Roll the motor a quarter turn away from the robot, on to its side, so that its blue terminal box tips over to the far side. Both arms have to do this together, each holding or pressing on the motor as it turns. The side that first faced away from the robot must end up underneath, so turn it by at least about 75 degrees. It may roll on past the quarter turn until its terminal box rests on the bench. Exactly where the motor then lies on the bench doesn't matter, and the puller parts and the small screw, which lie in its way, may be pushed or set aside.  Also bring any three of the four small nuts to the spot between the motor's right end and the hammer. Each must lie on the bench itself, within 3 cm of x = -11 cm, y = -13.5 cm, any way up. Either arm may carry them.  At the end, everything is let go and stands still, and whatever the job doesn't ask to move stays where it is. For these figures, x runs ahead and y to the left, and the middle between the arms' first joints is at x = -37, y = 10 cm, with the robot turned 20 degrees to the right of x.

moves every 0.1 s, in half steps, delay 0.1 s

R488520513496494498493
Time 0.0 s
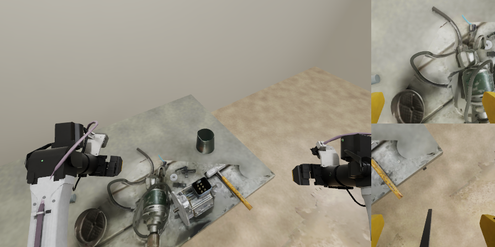C547 R608646328503590544600499494094 L430642337503587550600500495094

R476540527493488497493
R465558540488482497485
R463564543486482497488
R463564543487482495495
R475540529491488494500
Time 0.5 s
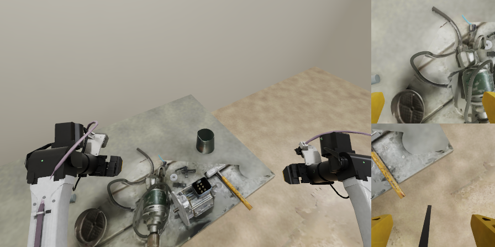C547 R602655334499593537600499505076 L430642337503587550600500495094

R475540529491488494488
R472546536491486494488
R463562543490482494495
R475548529491488496500
R476544527491486494488
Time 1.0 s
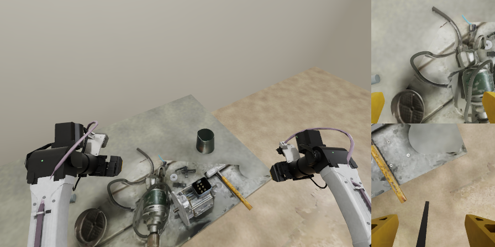C547 R596666341498595530599497514065 L430642337503587550600500495094

R470544536493484495488
R460560544490478494495
R473546530491484494500
R475544531491484494488
R470544536493482495488
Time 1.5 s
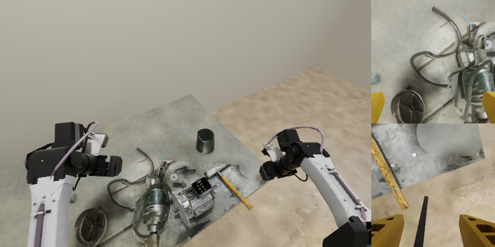C547 R590677347498598522597497523050 L430642337503587550600500495094

R462556547491476494495
R472534538495482496500
R472526543500482496489
R468526552502480496488
R461544560497476497494
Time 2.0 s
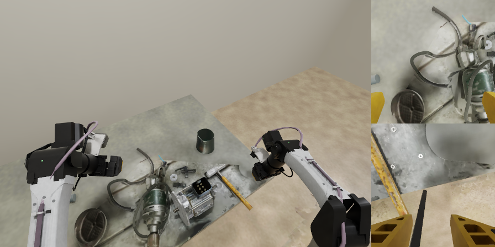C547 R584689353498599512594497534031 L430642337503587550600500495094

R464560552495478496493
R471558544499482497494
R477546536502484496500
R481534531502486496500
R485522526503488499500
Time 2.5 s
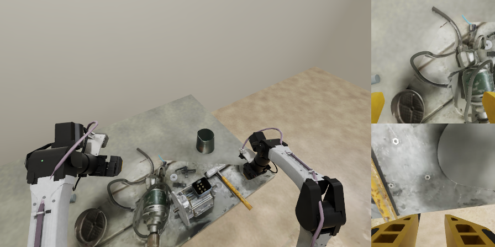C547 R579702359499600506591498542025 L430642337503587550600500495094

R488518523504492500500
R491512522506494500500
R492516519506494500500
R493520512503494499500
R494524504
